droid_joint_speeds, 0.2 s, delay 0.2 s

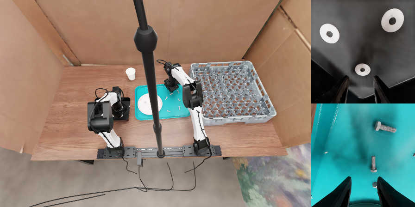R joints 18 138 119 -73 -3 77, 449 -97 48, 1 5 -100, -86 -52 -3, 33. L joints 2 97 53 -48 0 -49, 261 262 26, -4 0 -100, 78 -62 -3, 31. Camera -187 10 989, 49 0 -87, -2 -100 -2

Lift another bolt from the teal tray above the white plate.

[0.00, 0.02, 0.04, -0.02, 0.00, 0.01, 0.62, 0.00, -0.01, 0.01, -0.02, 0.00, 0.00, 0.64]
